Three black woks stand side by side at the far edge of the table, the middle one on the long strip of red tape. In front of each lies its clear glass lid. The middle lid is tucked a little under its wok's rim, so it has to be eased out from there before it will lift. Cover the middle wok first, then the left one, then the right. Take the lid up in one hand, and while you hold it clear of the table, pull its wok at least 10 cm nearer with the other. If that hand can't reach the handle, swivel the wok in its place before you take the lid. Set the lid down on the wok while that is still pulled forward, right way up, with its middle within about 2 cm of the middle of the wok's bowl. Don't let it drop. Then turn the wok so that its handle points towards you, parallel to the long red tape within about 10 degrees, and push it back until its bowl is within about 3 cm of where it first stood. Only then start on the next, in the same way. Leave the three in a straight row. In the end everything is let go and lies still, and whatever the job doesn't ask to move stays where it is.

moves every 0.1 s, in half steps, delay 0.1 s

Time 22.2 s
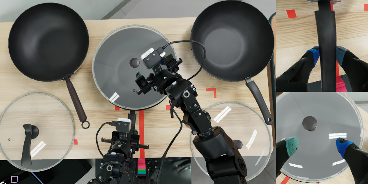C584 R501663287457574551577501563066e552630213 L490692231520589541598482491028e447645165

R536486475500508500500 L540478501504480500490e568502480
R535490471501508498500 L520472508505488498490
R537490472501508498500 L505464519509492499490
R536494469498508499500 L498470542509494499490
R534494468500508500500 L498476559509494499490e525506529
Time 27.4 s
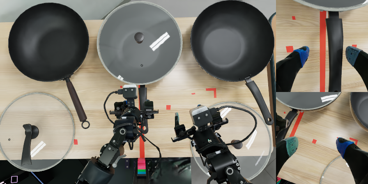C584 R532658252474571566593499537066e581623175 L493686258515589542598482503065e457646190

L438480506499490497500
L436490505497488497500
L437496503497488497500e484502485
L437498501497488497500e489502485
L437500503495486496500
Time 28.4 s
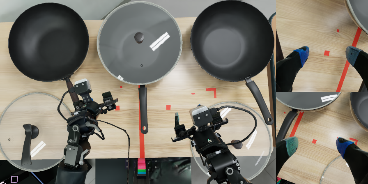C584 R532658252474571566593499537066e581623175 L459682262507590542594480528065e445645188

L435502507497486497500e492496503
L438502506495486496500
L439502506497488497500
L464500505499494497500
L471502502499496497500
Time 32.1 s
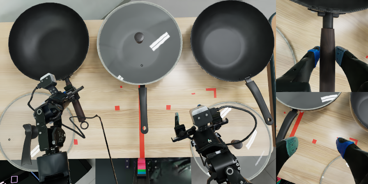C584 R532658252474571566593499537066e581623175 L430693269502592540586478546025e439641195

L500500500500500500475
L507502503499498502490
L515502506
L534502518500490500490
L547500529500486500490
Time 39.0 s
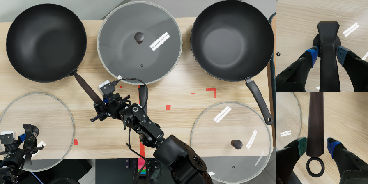C584 R455687257432570521568550554031e529636210 L386700226494582557599499513029e421631162

R500500500500500500473 L500502500500498500476
R500500500500500500473 L500502500500498500476
R500500500500500500473 L500502500500498500476
L497494501
L497486501
L500472500
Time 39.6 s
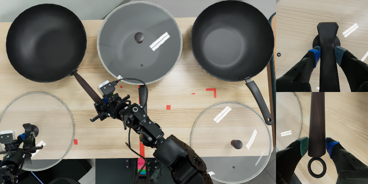C584 R455687257431570521567550554028e529636210 L386700226493582556599499513025e421630161

L499456502
L497432512506502500490
Re508492512 L491410529514502503490e478460474
Re509490514 L489398539517502505490e475456477
L492404538516502504490
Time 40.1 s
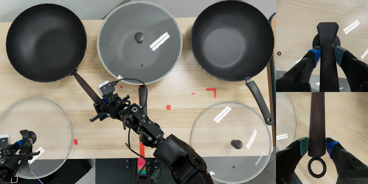C584 R454687257431570521568551553028e529636210 L387692221494586550599498515024e420626155

L497434529514504503490
L496442526514502503490
L496440526512502503490
L495436530514502503490
L495440535516502504490
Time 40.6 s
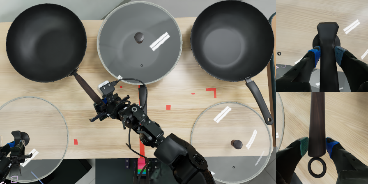C584 R454687257432570521568551553028e530635211 L386682221494587550599499515024e418621152

L496454531514502503490
Re505492510 L498460527512502503490
Re505492510 L498458527514502501490
L496454531514502501490
L496454531514502501490
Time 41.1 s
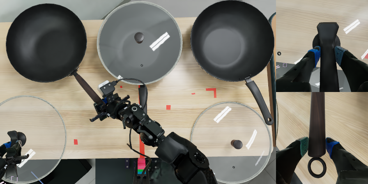C584 R454687257431570521568551554028e531634212 L386677222493586550599499515024e417619151

L497456529514504503490
L497458529514502503490
L497464529514502503490
L499468530514502501490
L498470527514502503490
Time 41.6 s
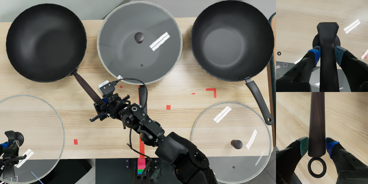C584 R454687257432570521568550554028e531634212 L386675222493586550599499515024e417619150

L497470529514502503490
L495470528514502503490
L496472526514502503490
L499476523512502503490
L500486515506502500490
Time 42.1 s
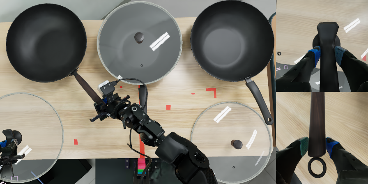C584 R454687257432570521568550554028e531634213 L385672224492584553599500515024e417618150

L500494506
L497496503
hold
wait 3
R501500492 L503500510
R500500483500498500490 L506500517
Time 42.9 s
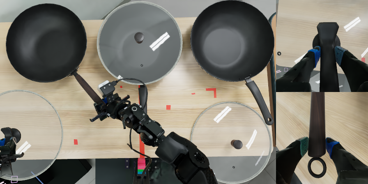C584 R454687257432570521568550554028e531635212 L385671226493583555599500514024e416618151

R501502460498494499490 L517502539500496500490
R498502439498492499490 L523502552498494499490
R498502422498492499490 L528500565499494497490
R494502412497492501490 L529498569498494499490
R490502406495490502490 L526500566498492499490
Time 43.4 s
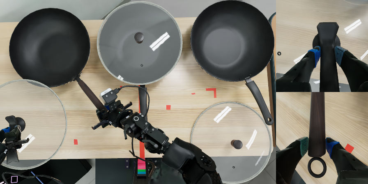C584 R457687250433571523570548554028e537637209 L389671237491584554598499519024e414620159

R489502403495490502490 L523500563497492501490
R489502401495490502490 L521502562496490500490
R489502397494490504490 L520498564497490501490
R489502401492490503490e509524443 L519496566499490504490
R490502406492490503490e506522440 L521498566497490501490
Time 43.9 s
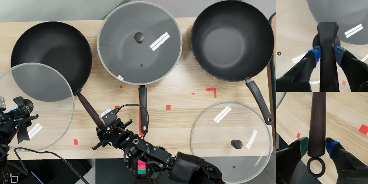C584 R457687234433571524569546555028e542641201 L395671253487585551596498528024e413623173

R490500423490492503490 L526502566496490499490
R492500439490492503490 L525500568497490501490
R494502455491492501490 L523498567499490504490
R493504463491492501490 L522498564499492502490
R493504469491492501490 L515498543
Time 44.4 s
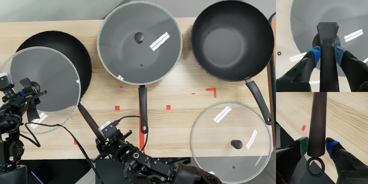C584 R457687226433570524569547555028e543644194 L401671269483586548593498537024e418627189

R493504469491492501490e495506481 L512498535497498503490
R493504469491492501490e494506478 L511500532496496505490
R493504469491492501490 L516498536
R494502472491492501490 L517496533499500502490
R495502474494494500490 L509496521
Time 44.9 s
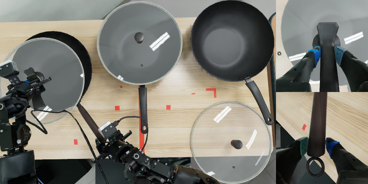C584 R456687225432570523568548556029e543645192 L404671277482587547591497540024e422627199

R497504481496496500490 L506496517
R499504491 L508498518
L511498521500500504490
L510494523
L511494521
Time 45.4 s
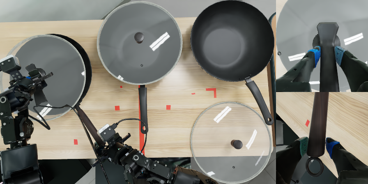C584 R456687222431570519566550556029e543645191 L405672280482587546591497542024e424626203

L507494520
L505494515
L505494510
L505494509500502506490
L508496507500504506490
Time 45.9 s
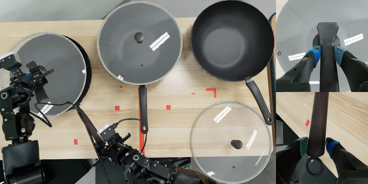C584 R456687222431570519566550556029e542645191 L405672282481587546590497543024e426626205

L508494507
L506494507
L506494507
L505496504
hold
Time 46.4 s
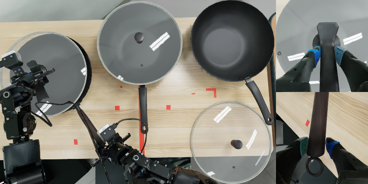C584 R456687222431570519566550556029e542645191 L406671283480587546591499542024e426626205

hold
hold
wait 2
R499500502501500498519 L507510505
R499500502501500498519 L513520511
R499498502500500500516 L515528512
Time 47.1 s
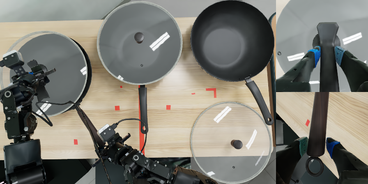C584 R455687221431570519566550556037e542645191 L406672284479586546591500541024e426626206

R502500505 L513532510
R504500506 L507528505
R502500505 L497522501
R521476513503502499523 L496510500500498500520
R538454517501502498523 L501506498499498497520
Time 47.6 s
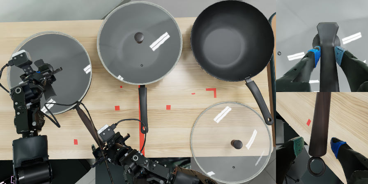C584 R455687221431570518565550556051e543645191 L409677286479586547591500541025e430627208

R532460517502502501513 L502508494497500497517
R541472521504504500500e533494492 L504530478489500496500
R560482517501506496500 L504534474488498497500
R572486520501508496500 L504536474488498497500
R569490516501508496500 L504516478491500496523
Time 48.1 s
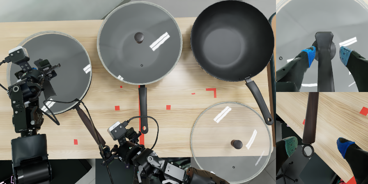C584 R467680225433571521568548555069e552643190 L408674288479584550591498541043e430626209

R571494515502510494500 L503492486494500498523
R570496514500510494500 L501480492498500499513
R571496517502510494500 L504474484
R573498518503510493500e539482472 L508474475500498500500
R571498517503510493500e537480472 L513478473503498499500
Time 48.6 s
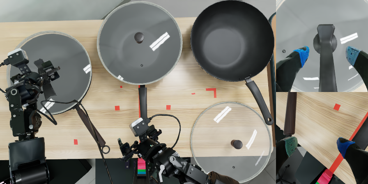C584 R485678230439574528575543550069e564638187 L409671285479586547591499541065e428627206

R570498514502510494500 L519486469503496497500
R573500516502512494500 L520492461503496497500
R571500517505512493500 L522496461503496497500
R568496523507512494500 L522498461503496497500
R570496523507514494500 L522500459506494496500
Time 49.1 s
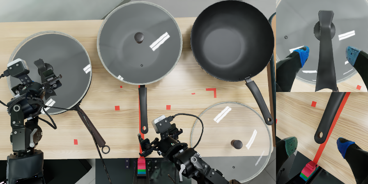C584 R502679233447577534582538543069e573632181 L413668277479584550589496544065e424630197

R570496523507514494500 L521502459504494495500
R569496521507512494500 L522504459504496495500
R571496522507514492500 L522502459506494496500e519530456
R571496522507514492500 L521506459506494496500e528534457
R571498522507514494500 L529508460507494494500
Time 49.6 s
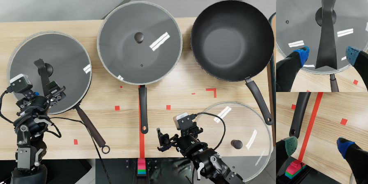C584 R520679238456579542588531535069e580624178 L417667268478581554587492549065e425634186

R573498522507514492500e515474482 L525508458506494496500
R575500523506514491500e513476484 L526508461507494494500
R573498522506514491500 L524508462507492494500e545530457
R577498524507516492500 L526508461507492494500e555534457
R573498522507514492500 L531510460507494492500
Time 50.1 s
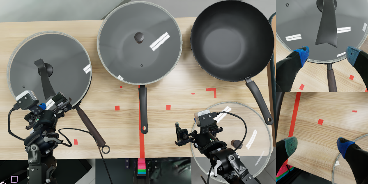C584 R537678242466580549593524526069e585617175 L422667259477578558583485553065e431640176

R576498521506514491500 L526510461506494496500
R577496524506514491500 L524512462506492496500
R575498523508514490500e503490488 L525512463507492494500e566518459
R573498522507514492500e501496487 L525512463507492494500e577518457
R576498521505514493500 L530514462507492494500
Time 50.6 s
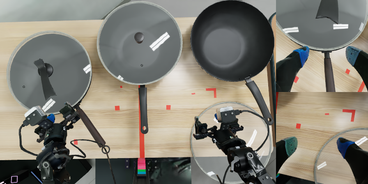C584 R555678247477580555597516516069e587611173 L429669251476575562580478556065e442644166

R574498520506512491500 L525512465506492496500
R577496522508512490500 L527514463506494496500
R576498521507514492500e497508492 L529516464506494496500e558492456
R577496522506514491500e495514491 L532518463505494493500e555488457
R574500519505512493500 L531518465505494493500
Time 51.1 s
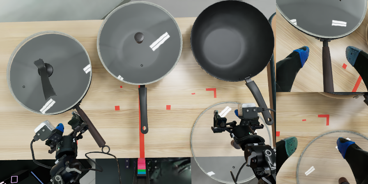C584 R572678252488579560599509507069e587611173 L435672243474571566576472559065e455644155

R576502515502512494500 L530518467506494496500
R574498519503512493500 L536520469505496493500
R575494523505512493500 L536522469503496493500e513478462
R573496522504510495500e491522512 L534520468504494495500e504476463
R572500520502510494500e490524513 L532522468502496494500
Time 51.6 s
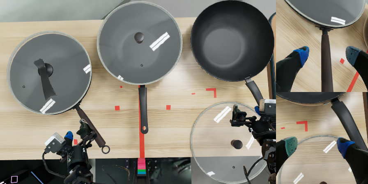C584 R590678256498578563600504498069e586613174 L441675236472567569571466561065e463639146

R544498513501508496500 L521516478
R537496510503506497500 L520514482500498496500
R536500508501504498500 L519512484e489488485
R539500509501506496500 L521518480500498496500e483488483
R531498510 L515514484
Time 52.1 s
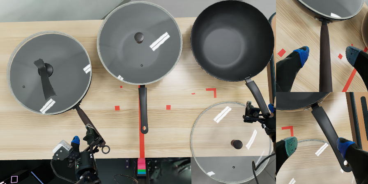C584 R602678258504577564600501492069e585616176 L445677232472565571569463562065e463636142

R517500507 L511512487
R515498506 L508508490
R513500505 L508508490
R516500504500502500500 L508508490e485496494
R514502503 L508508490e485496494
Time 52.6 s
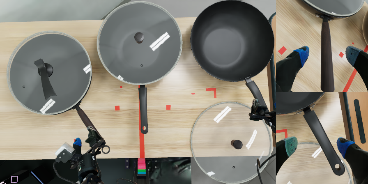C584 R606678260505576564600500491069e585617179 L447678230472565571569463562065e462635140

R514502503499502497500 L508508490498500499500
R516500504 L508508490
R509500504 L508508490
R504500501 L507508494
L507506494
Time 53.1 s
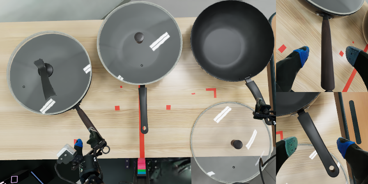C584 R610678261507576564599499490069e584618180 L447678229471565571569463562065e461634139

L506506496e492500499
L506504496e492500499
L501504496
hold
hold
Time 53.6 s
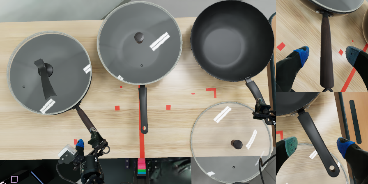C584 R609678260507576564599499490069e584618180 L448679229472565570568462562065e460634139

hold
hold
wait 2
L502516507
L503532514
L504544523
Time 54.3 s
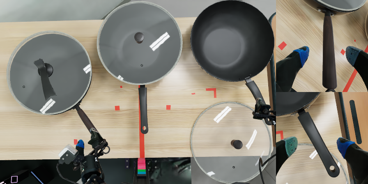C584 R609678261507576564599499490069e584618180 L448681229471566569569463563065e460634140

L504546527
L505536521
L501524513e486512518
L501510509503498499460e486506509
L500502504502502501460
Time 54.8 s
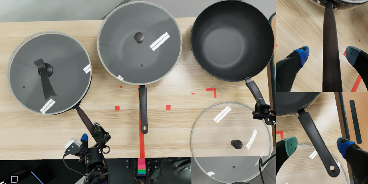C584 R609678261507576564599499490069e584618180 L449690233472566570568463563059e460638145

L501498503500500500460
L499498502500500500467
L497500501500498500474
L496500500500498500474
L498500499500500500474
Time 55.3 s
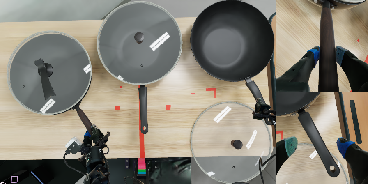C584 R609678261507576564599499490069e584618180 L450690234473565571569462562026e458638145

L491500494500504500490
L483498489500508500490
L460498476499516502490
L444496467499524502490
L433498463499526502490
L430498464501526503490
